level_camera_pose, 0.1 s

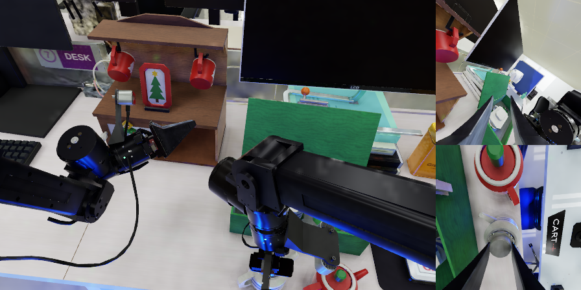R 97 523 219, 19 98 -4, -22 0 -98, 32. L -56 380 411, 89 -20 40, 20 -61 -77, 31. Camera 607, 0 72 69, 100 0 0
R524631305519598496478500402032 L486595353589480540520439423031

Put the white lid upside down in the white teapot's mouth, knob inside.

R524632305518598496479500402021 L486595353589480540520439423032
